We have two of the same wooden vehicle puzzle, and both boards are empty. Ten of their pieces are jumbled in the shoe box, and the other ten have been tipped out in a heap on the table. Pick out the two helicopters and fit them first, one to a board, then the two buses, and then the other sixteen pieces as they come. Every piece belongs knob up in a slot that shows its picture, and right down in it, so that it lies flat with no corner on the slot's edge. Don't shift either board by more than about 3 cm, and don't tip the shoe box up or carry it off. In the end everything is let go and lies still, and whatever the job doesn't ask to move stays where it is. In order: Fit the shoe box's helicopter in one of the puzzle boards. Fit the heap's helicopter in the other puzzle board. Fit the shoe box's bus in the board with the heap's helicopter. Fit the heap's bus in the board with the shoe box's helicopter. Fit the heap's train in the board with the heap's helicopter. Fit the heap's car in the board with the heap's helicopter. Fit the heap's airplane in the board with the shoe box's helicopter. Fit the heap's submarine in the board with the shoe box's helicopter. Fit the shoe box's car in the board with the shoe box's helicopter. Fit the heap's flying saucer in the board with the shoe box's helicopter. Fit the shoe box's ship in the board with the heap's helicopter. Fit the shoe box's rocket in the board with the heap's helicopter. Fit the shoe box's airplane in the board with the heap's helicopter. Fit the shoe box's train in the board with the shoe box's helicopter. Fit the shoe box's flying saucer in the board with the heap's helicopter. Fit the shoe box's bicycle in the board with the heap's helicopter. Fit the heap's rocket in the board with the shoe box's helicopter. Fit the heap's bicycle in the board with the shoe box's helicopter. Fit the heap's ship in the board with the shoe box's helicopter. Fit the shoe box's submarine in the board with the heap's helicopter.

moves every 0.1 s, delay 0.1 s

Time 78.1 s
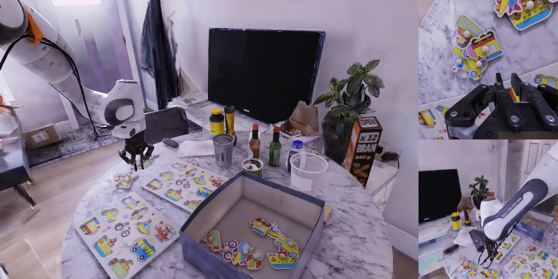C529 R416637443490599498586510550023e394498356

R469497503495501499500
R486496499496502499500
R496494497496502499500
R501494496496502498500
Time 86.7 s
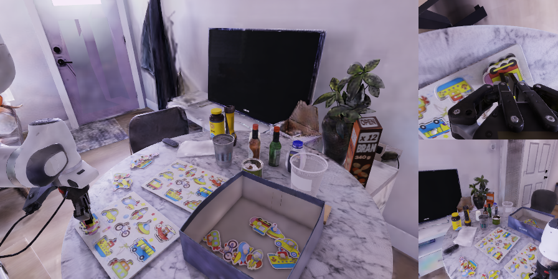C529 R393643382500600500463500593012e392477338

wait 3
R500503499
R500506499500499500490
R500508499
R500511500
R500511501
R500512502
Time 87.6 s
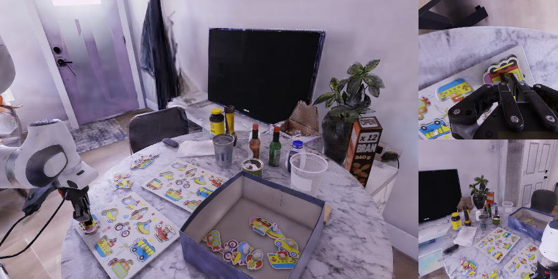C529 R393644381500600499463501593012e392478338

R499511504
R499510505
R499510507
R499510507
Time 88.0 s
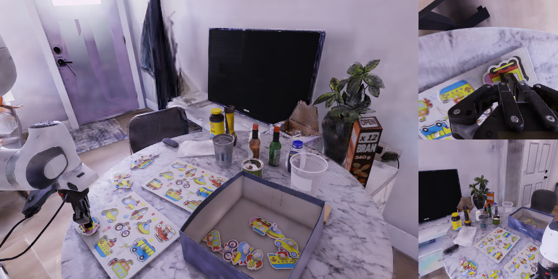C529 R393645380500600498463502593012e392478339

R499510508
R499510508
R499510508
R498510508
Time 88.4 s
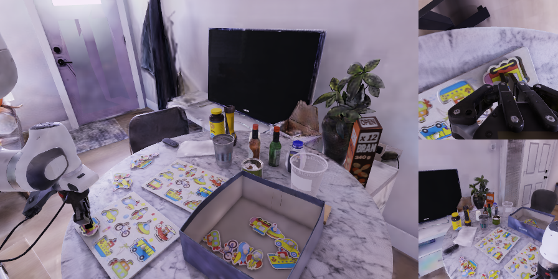C529 R393646380501600498463502593012e391479340

R498509508
R498508508
R498507508
R498507508
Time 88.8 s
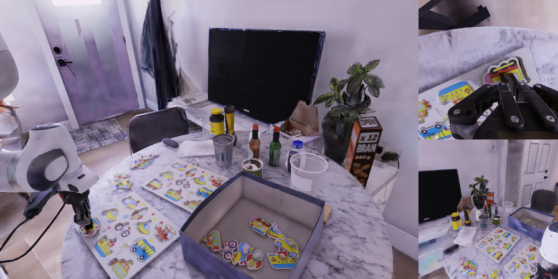C529 R393646380501600498462502593012e391480340

R499507506
R500506504
R502503502
R501503502
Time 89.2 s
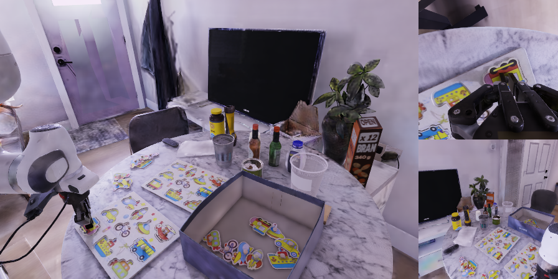C529 R393647381500600500462500593012e392481342

R501503502
R501503502
R501503502
R501503502
R501503502
R501503501
R501503501
R501503501
R501503501
R501495501
R501487501501499499490
R501485501502499498490
R501483501502499497490
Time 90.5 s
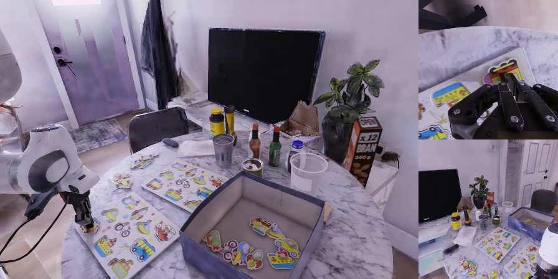C529 R393647382500600500462500593012e392481342

R501484499502499498490
R500486497
R500487495
R501488494
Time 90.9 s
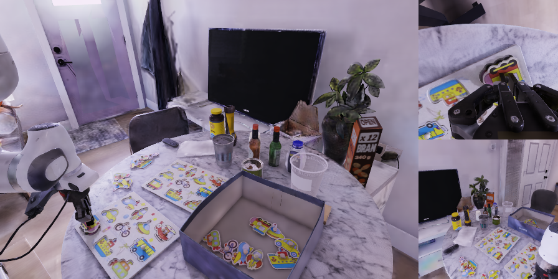C529 R393646384501600502461498592012e390480341

R501488493
R501488493
R500489494
R499491495
R499495496
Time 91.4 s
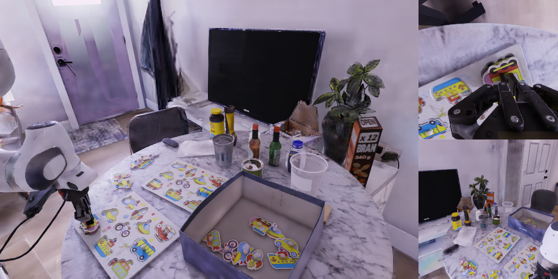C529 R393644383502600503461498592012e390479339

R499498497
hold
R500502500
R500503501
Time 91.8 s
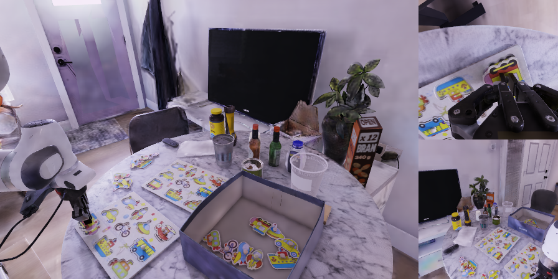C529 R393643382502600503461498592012e390477337

R500503501
R500502501
R500502502
R500502502
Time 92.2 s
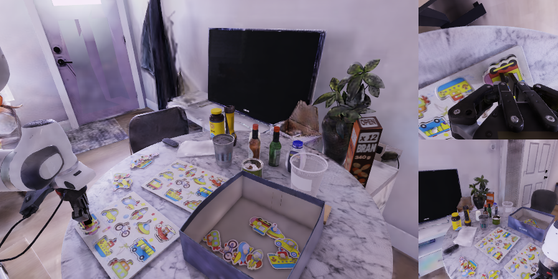C529 R393643381502600503461498592012e390477337

R500502503
R500502502
R500502501
R500502501
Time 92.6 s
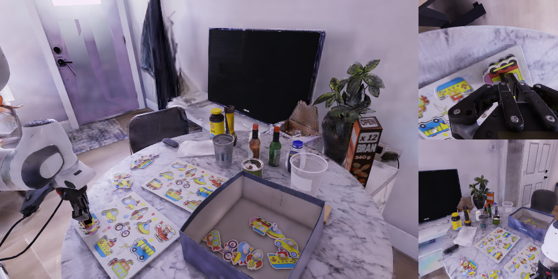C529 R393643382502600503462498592012e390477337

R500502500
hold
hold
hold
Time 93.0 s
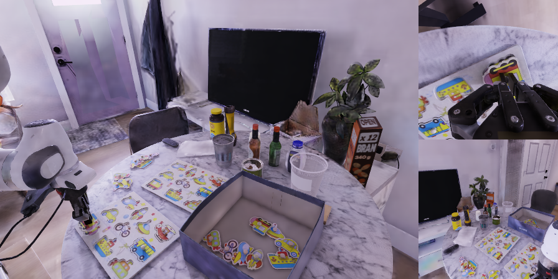C529 R393643382502600502462499592012e390477338

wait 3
R500503501
R501506501500499500490
R500508501
R500509501
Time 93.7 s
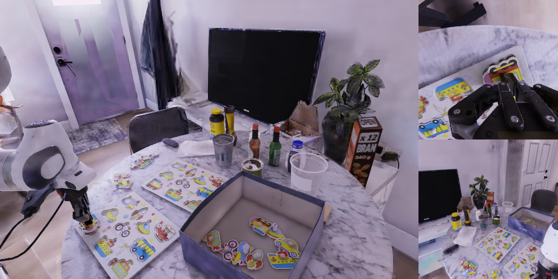C529 R393644382502600502462499592012e389478338

R500508501
R500507502
R500506503
R499505503
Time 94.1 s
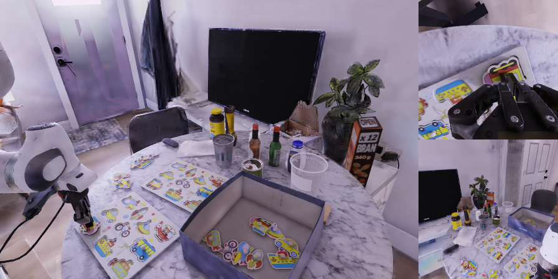C529 R393646381502600501462500592012e389479340

R499504503
R499504503
R499504503
R499503503
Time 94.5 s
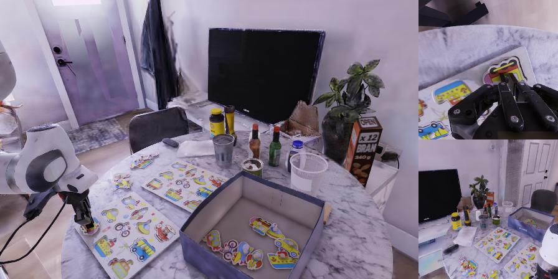C529 R393647382503600500461501592012e389480341

R500503503
R500503503
R500503503
R500502503
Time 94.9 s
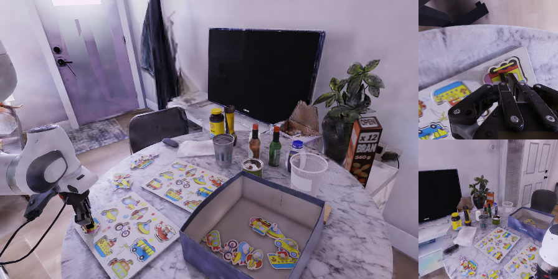C529 R393648382503600500461501592012e389481342

R500502503
R500502502
R500502502
R500502501
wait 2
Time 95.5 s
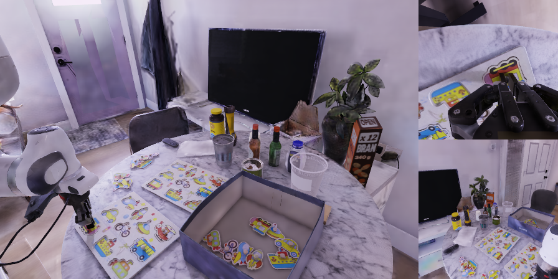C529 R393648382502600502462499592012e390481342

hold
hold
hold
R500500499500499500518
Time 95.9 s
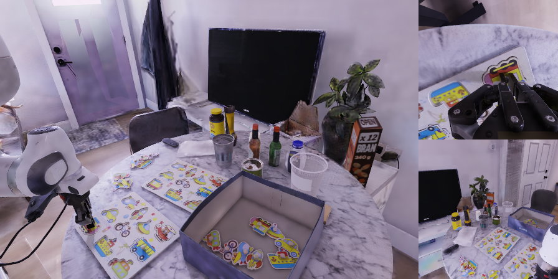C529 R393648382502600502462499592012e390482342

R500500499500499500518
R500483499500499500518
R500466498499500500510
R502453515499500500494
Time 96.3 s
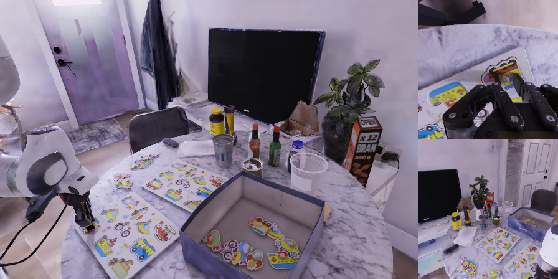C529 R393648383502600503461498592029e390481342

R503444531498500500493
R507454563497500502495
R513468589496500504500
R521486601495500505500
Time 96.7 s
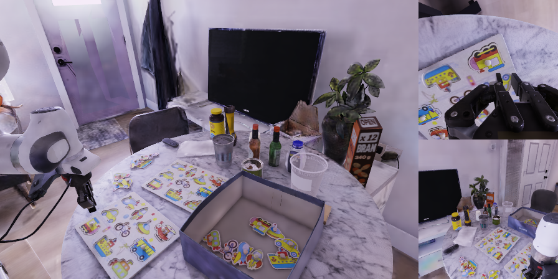C529 R394638391502600503461498592023e390475335

R528501603494501505500
R527513593493501506500
R522519585493501506500
R515518568493500507500
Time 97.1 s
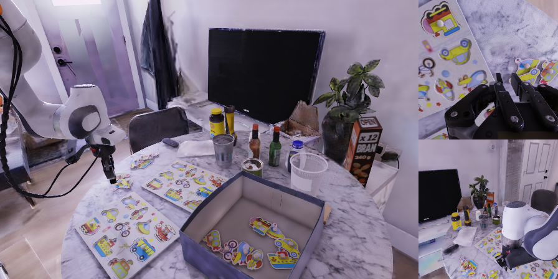C529 R403633422497600500461499592023e395482343

R510513555494500506500
R504507536495500506500
R500501523496500505500
R496497512496500504500
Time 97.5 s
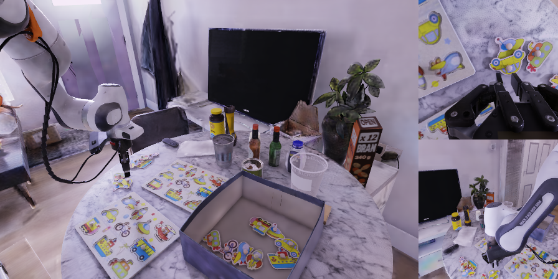C529 R409638436493600497461500592023e399493352

R494494506497500503500
R492493504497500502500
R492493502498501502500
R493493502498501502500
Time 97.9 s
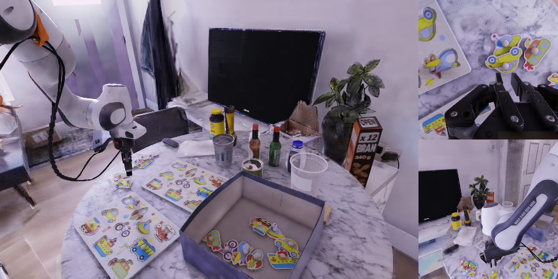C529 R409639438492600496461501592023e400495354

R494493501498501502500
R495493501
R496495501
R497497500
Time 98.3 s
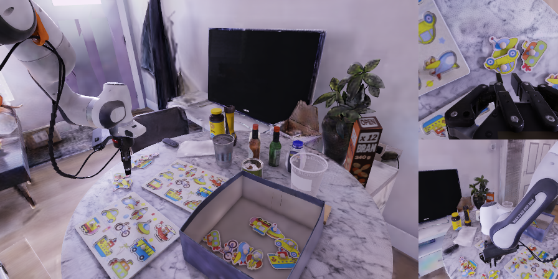C529 R408638439490599494461501592023e400495354

R498498499
R499499498
hold
hold
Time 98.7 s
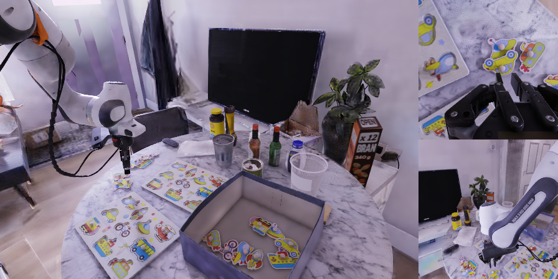C529 R407637439490599494461502592023e400495354

R501499498
R501499498
R502499498
R502499498
R501499498
R501499498
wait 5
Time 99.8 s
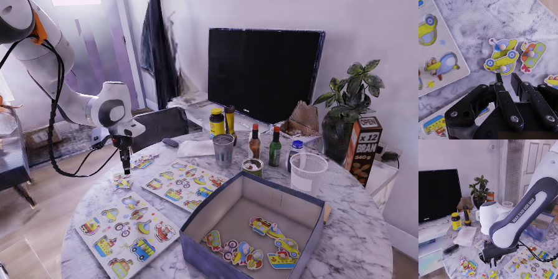C529 R407637438490599494461502592023e399495354

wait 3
R497513504
R494525507501500502500
R494529507
R496530508
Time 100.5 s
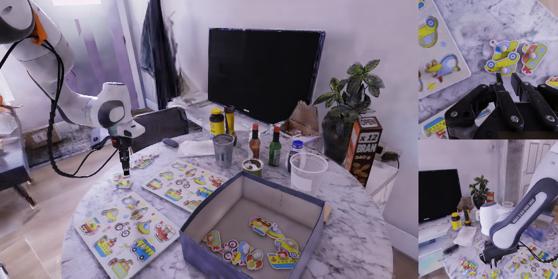C529 R406638438489599493462502592023e399495354

R497524509
R498518510
R497516511
R497516510
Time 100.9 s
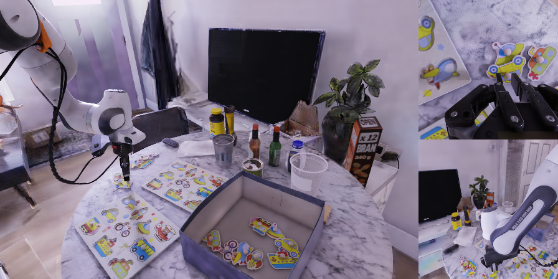C529 R406644436489599493462503592023e399498356

R497517509
R497517508
R497515508
R498512508
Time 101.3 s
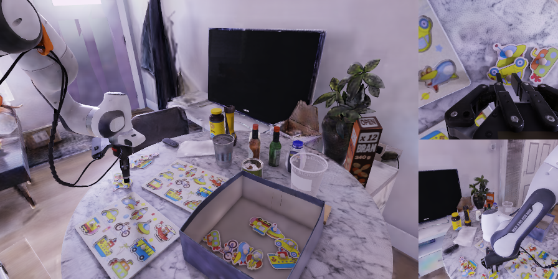C529 R406646436489599493462503592023e399499356

R498510508
R498510508
R498510508
R498509508
R498509508
R499509507
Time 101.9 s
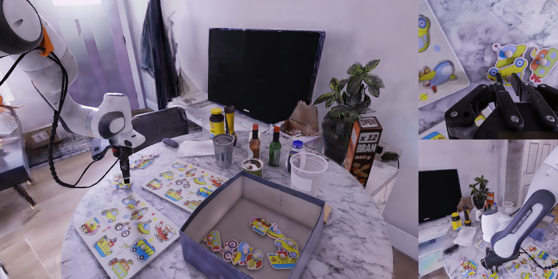C529 R405646436489599494462502592023e399500357

R499508506501500501478
R501506505500500501478
R501501504500500500480
R501499502500500500488
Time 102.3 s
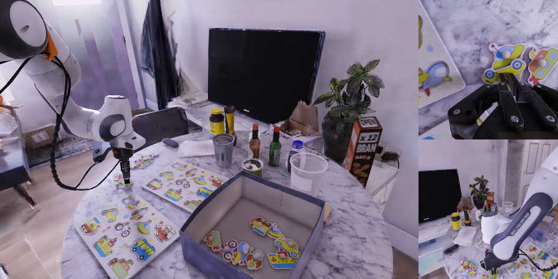C529 R405649438488599495461500592012e400501358

R502484500500500500488
R502469500499500500488
R502455487
R500443473499499499490
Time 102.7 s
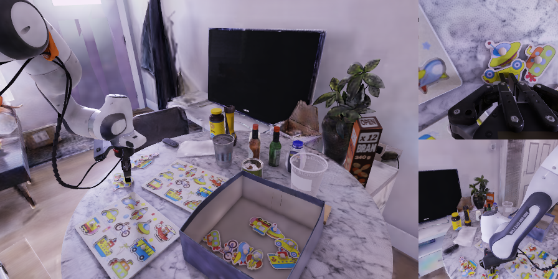C529 R405648439488599496462500592012e400502358

R499452438499499498490
R498465405499498496490
R498483388500498494490
R498495382501497493490
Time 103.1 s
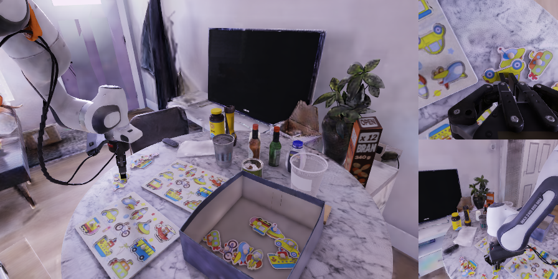C529 R405638429489599496461499592012e400490350

R498501396502497492490
R499504412503497492490
R501504439503497493490
R504505460502497494490
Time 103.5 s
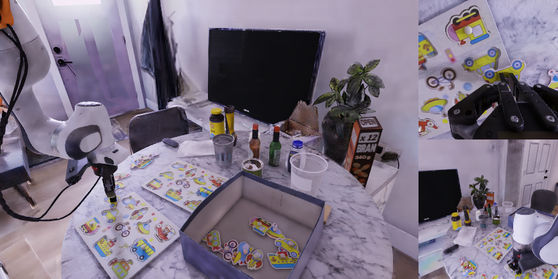C529 R405643402495600498460500592012e398482343

R505501477502498495490
R505497488502498496490
R504495492501498497490
R503495493500498497490
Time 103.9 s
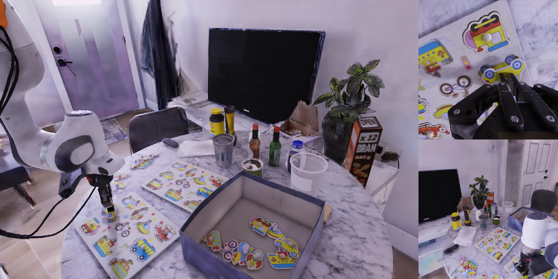C529 R405645396497600500459499591012e397482343

R503495493500499497490
R503495493500499497490
R501495494
R500495495
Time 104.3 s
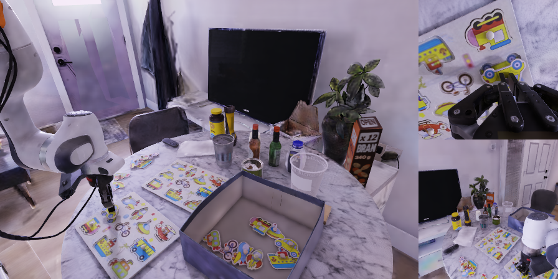C529 R406645396499600500457500590012e396481342

R499495497
R499495499
R500496500
R500498500
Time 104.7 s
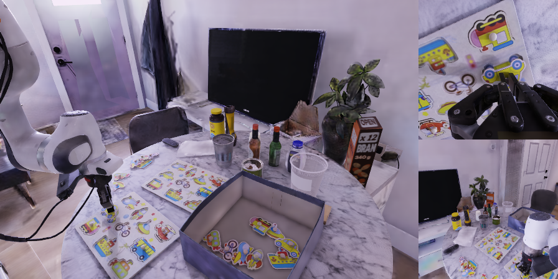C529 R406644395500600500457500590012e395481342

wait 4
R499504500500499501490
R498508500500498501490
R497510500
R497513500
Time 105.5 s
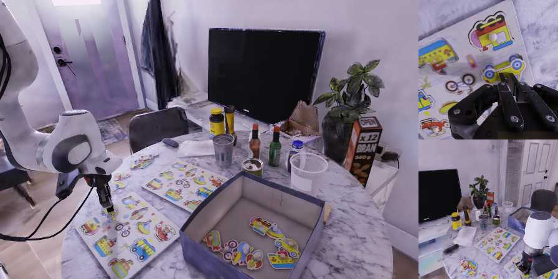C529 R406643394500600500458500591012e395480341

R498514501
R500513502
R501512503
R501511504
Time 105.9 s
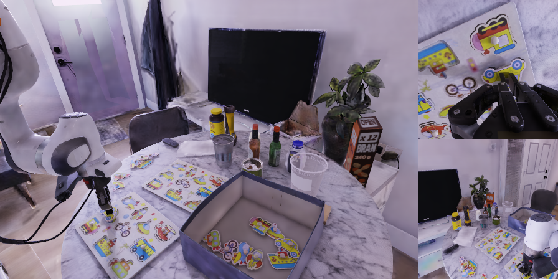C529 R405645393500600499457501590012e395481342

R500510505
R500510505
R500509506
R500509506
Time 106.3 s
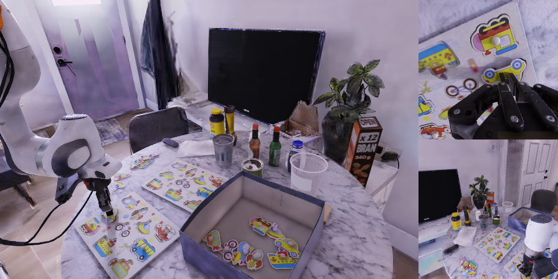C529 R405646393500600499458501591012e395482343

R500510506
R500510506
R501509506
R501509507
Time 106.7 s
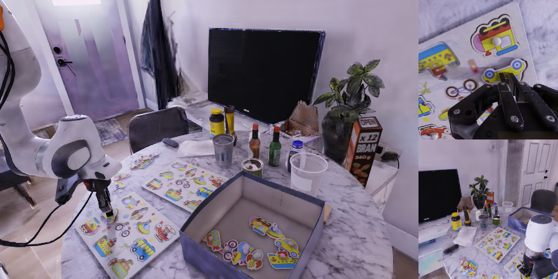C529 R405647393500600499457501590012e396482343

R501508507
R500508507
R500507507
R500507506
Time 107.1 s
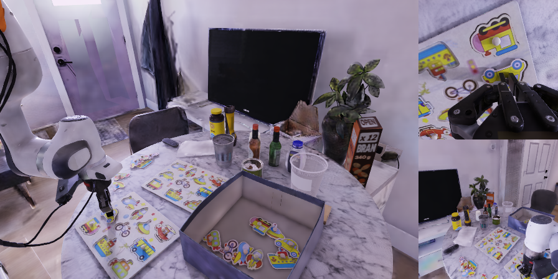C529 R405647393500600500458500591012e396483344

R501505504
R501504502
R500504501
hold
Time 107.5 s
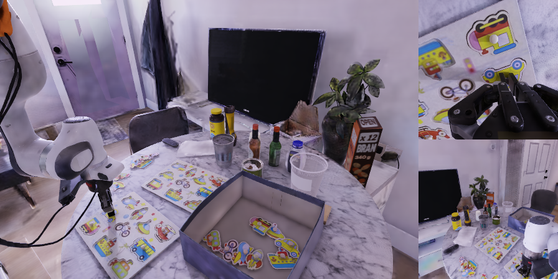C529 R405648394500600500456500590012e397484345

hold
hold
R500501500500500500518
R500501500500500499518
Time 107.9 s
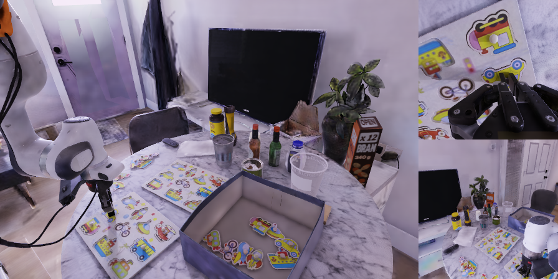C529 R405648395499600500456500590012e397484345

R500485500500500499518
R500470497499500500510
R502456510499500499494
R502444524499500500493
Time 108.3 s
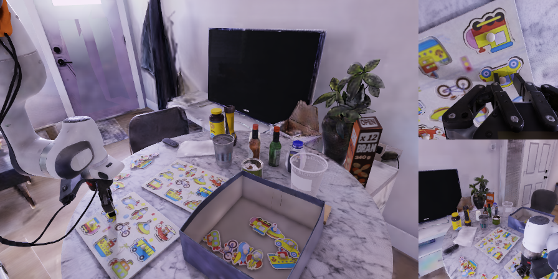C529 R405647396500600501456499590029e396483345

R501448556498500500495
R500458581
R501474594497502498500
R503490597497503496500
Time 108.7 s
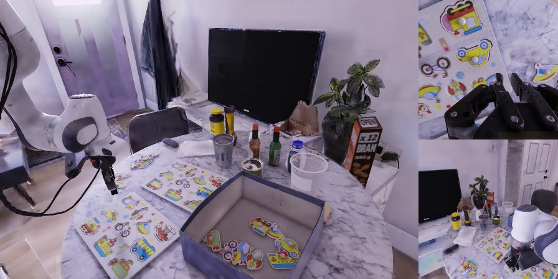C529 R405635413498600502455497589023e394481342

R505503595496503495500
R505510593495503494500
R506511594495503494500
R507509596496503493500
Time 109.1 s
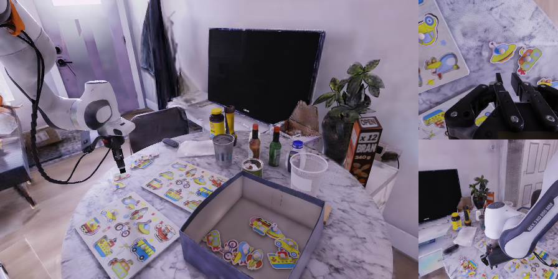C529 R404635440499600501456498590023e393492352

R507505590496503493500
R507502583497503493500
R508499566497503493500
R509497552498503493500
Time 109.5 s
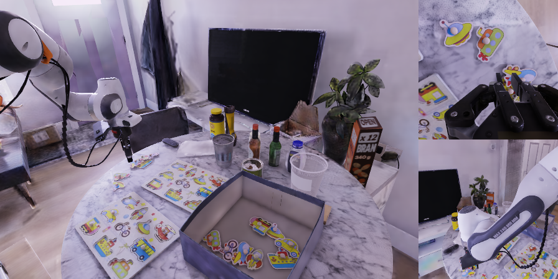C529 R402639464500600499456501590023e392511362

R510494534498503493500
R510490521498503494500
R510487512498503494500
R510484507498503494500
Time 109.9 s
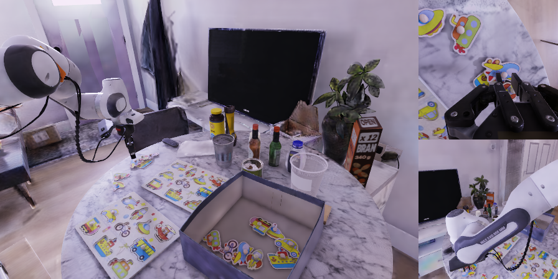C529 R402642474501600499457502590023e392525366

R510482504498503494500
R510482501498503495500
R510482500498503495500
R508484499498502496500
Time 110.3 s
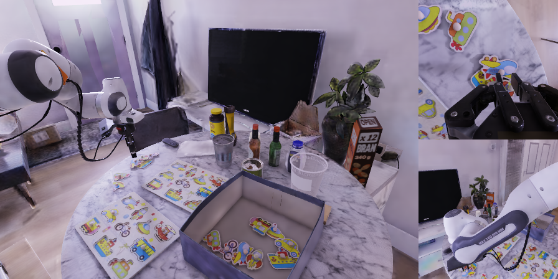C529 R403641476503600498457503590023e393527367

R505488498499502497500
R501492497
R499496497
R498498496
